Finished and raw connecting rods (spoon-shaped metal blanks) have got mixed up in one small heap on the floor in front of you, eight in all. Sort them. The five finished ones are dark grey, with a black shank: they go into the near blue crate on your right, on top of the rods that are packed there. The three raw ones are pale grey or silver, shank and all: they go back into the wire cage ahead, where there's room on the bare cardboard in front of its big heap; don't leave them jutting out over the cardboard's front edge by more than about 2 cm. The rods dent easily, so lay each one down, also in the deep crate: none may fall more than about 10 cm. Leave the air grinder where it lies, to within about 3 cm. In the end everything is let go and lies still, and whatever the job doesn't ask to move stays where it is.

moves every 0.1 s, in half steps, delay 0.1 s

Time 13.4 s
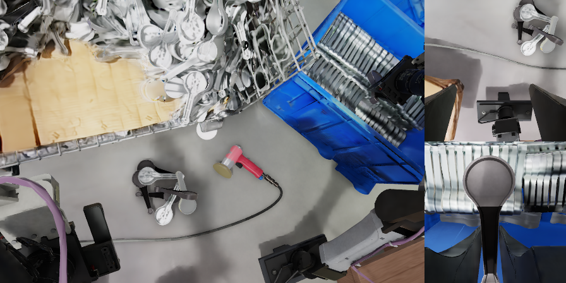C574 R647648323528586543580504440019 L467616230489589543596498528087

R519630499483500493490
R516632496483502495490
R509610490484502497490
R505592489484502499490
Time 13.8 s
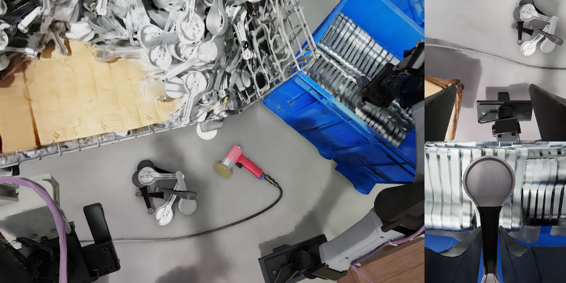C574 R649662325530586541581500441019 L467616230489589543596498528087

R505576489488502498490
R506562493490502497490
R503558489490502499490
R503550489490504499524
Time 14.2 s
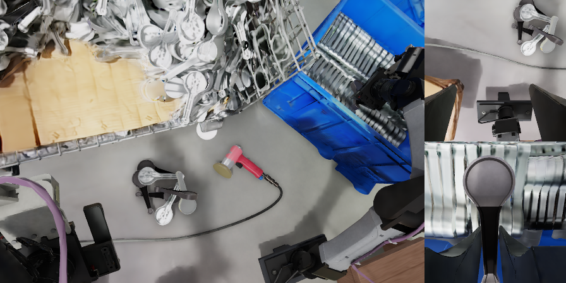C574 R650667325531586540581499441019 L467616230489589543596498528087

R503548489490504499524
R503530490490504499520
R503514490490502499500
R497476489491500502500
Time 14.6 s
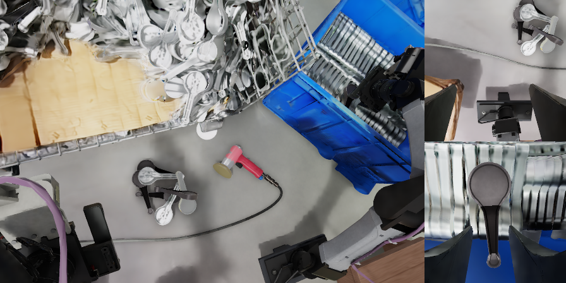C574 R650667324531587539581497441042 L467616230489589543596498528087

R495436494494498500500
R481402492498490499500
R467390486499484502500
R445394469499478504500
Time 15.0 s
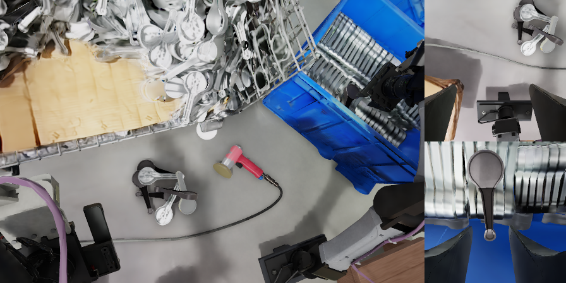C574 R648656320529589534582495442042 L467616230489589543596498528087

R429386466503472505500
R417392465505468504500
R411392469512466502500
R436424483512474502500
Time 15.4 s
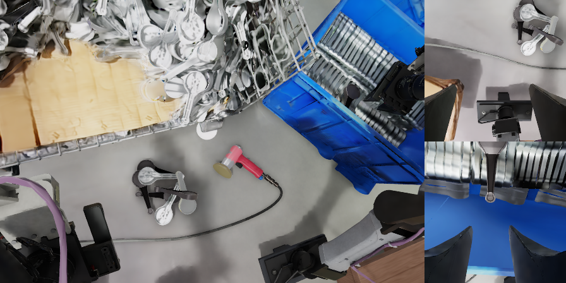C574 R640641312524591533587495452042 L467616230489589543596498528087

R461458492508484500500
R479488500502492501500
R483498501499494502500
R483498501
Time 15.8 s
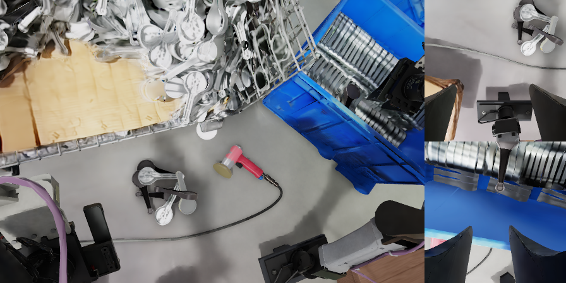C574 R636634310521590539591497458043 L467616230489589543596498528087

R483498501
R485498502
R487498500
R494498500
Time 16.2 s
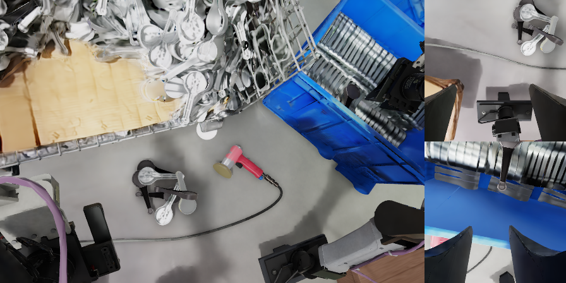C574 R634634310520590539591497459043 L467616230489589543596498528087

hold
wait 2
R499490498501498498500
R497480497502496499500
R490474505506484493500
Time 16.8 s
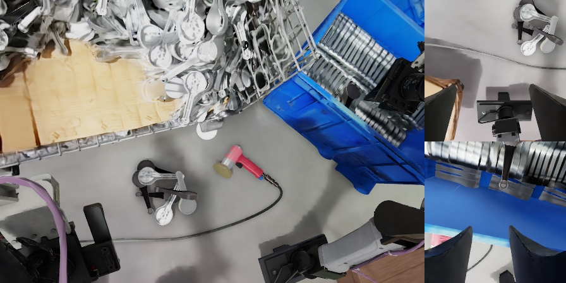C574 R633634310520590538592497460043 L467616230489589543596498528087

R484472512512472489500
R471478508510460486500
R461484497507454483500
R454488480501450484506
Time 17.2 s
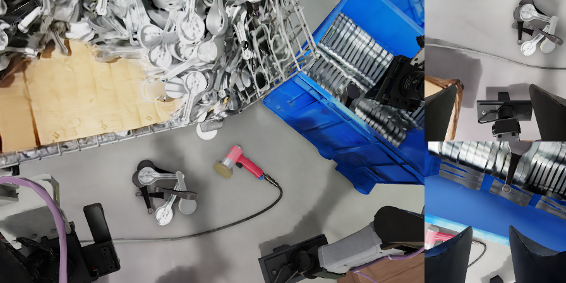C574 R630630311518587545596494473043 L467616230489589543596498528087

R449488468495448482506
R446486457493450483500
R444484450493452483500
R442492441490454484500
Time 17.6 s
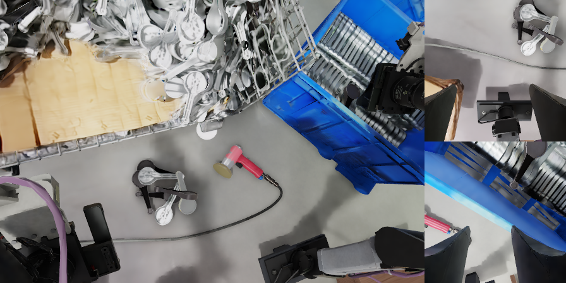C574 R620626305513586548599486499048 L467616230489589543596498528087

R441498440489456486500
R440512442489460486500
R439520446489464486500
R438530450490466484500
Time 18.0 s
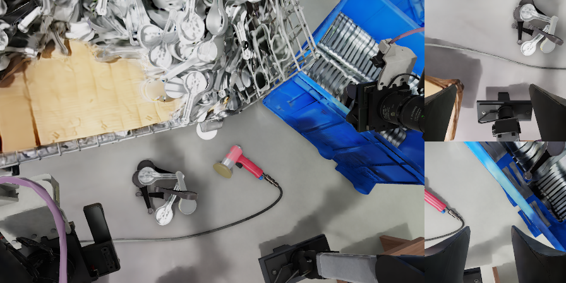C574 R608625294507588547595480523048 L467616230489589543596498528087

R440534457493470483500
R443536460493472483500
R446538463494476484500
R446542465494478484500
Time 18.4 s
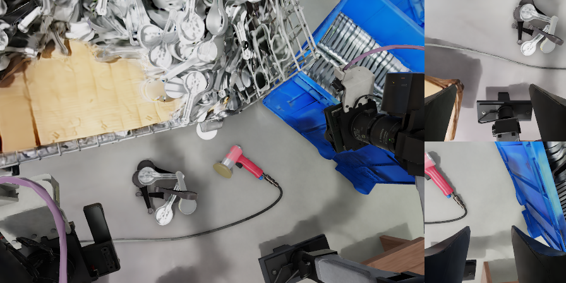C574 R595629285503589545587476543048 L467616230489589543596498528087

R446542465494478484500
R445544467494480484500
R445544469494482486500
R444544471496482486500
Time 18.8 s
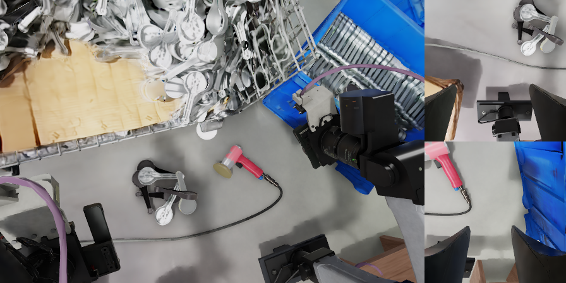C574 R583635278502591542577472557048 L467616230489589543596498528087

R443544473495484488500
R442546470495486490500
R442546472495488490500
R442550472495488490500
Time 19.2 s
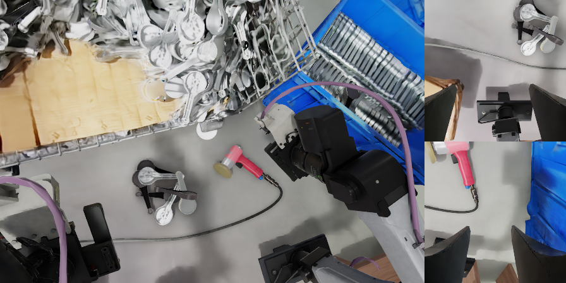C574 R572641272500592539566470569048 L467616230489589543596498528087

R439552473495488490500
R440558476491488489500
R438564475491488489500
R438570475491488489500
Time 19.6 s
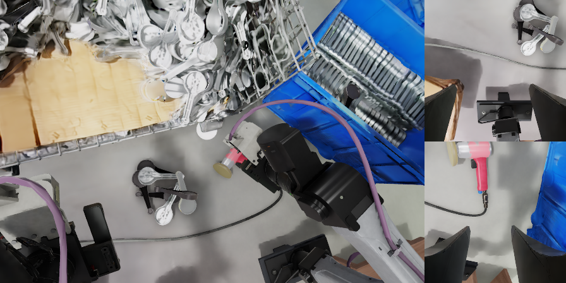C574 R560645266497593538556470577048 L467616230489589543596498528087

R439570473490488491500
R441570474490488491500
R441572474492488491500
R442574472492486491500
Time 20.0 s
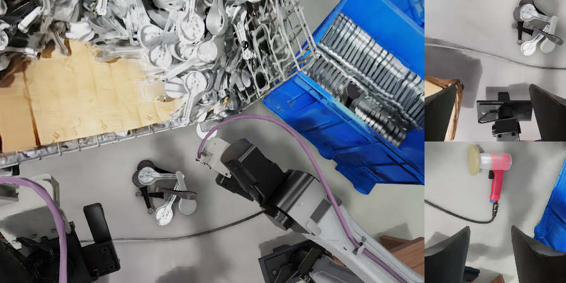C574 R548652261494594535546472584048 L467616230489589543596498528087

R443576468492486491500
R445578467492486493500
R445578467492486493500
R446580465492486493500
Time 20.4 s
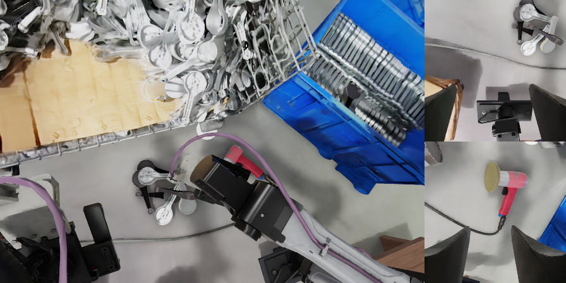C574 R539659257491594533536472589048 L467616230489589543596498528087

R444582464492484493500
R446584463492484493500
R450582464492484493500
R457578468492486493500
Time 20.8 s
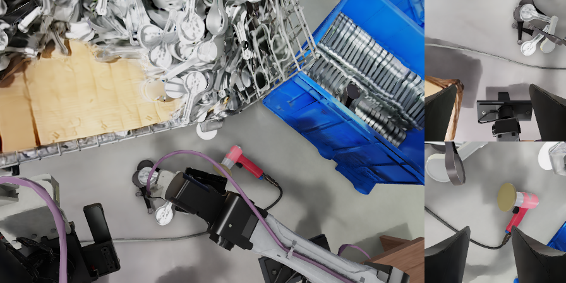C574 R526669251487594531525473593048 L467616230489589543596498528087

R465572471494486492500
R471564477494488492500
R482554482496492493500
R485548487495494494500
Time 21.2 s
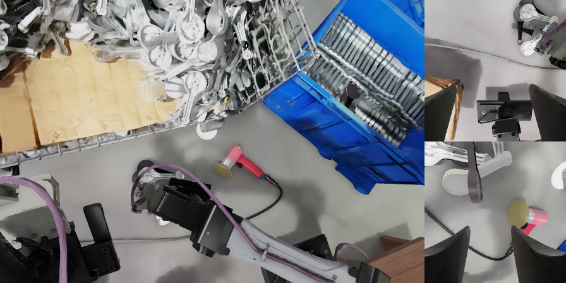C574 R519676247485595528518475595048 L467616230489589543596498528087

R486544490497494495500
R488544490497494495500
R490544491496494493500
R492542491496496493500
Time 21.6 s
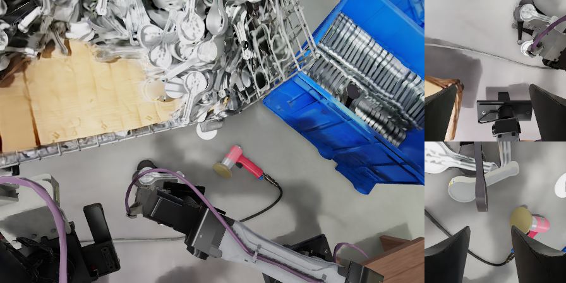C574 R516678245483595528515475596048 L467616230489589543596498528087

R490542491497496495500
R486538492497494495500
R490534493497496495500
R495534496497498495500
